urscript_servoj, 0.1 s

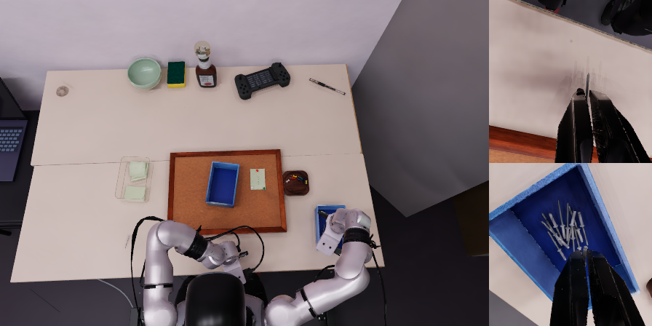R joints -107 -84 128 29 -22 -64 29, 235 -327 75, -1 0 -100, 52 86 -1, 4. L joints -102 20 -105 -28 -16 41 -51, 160 -6 28, -2 2 -100, -35 94 2, 3. Camera 67 -46 1130, 35 -2 -94, -3 -100 1
servoj([-1.8619, -1.4735, 2.2266, 0.5134, -0.3909, -1.1211, 0.5125]) # right
rq_move(243) # right
servoj([-1.7777, 0.3564, -1.8279, -0.4868, -0.2817, 0.7226, -0.8968]) # left
rq_move(245) # left

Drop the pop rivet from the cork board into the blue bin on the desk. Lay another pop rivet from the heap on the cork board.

servoj([-1.7312, -1.4260, 2.2665, 0.5779, -0.2243, -0.9693, 0.5251]) # right
rq_move(255) # right
servoj([-1.7465, 0.3118, -1.8556, -0.4318, -0.2566, 0.7129, -0.8705]) # left
rq_move(255) # left
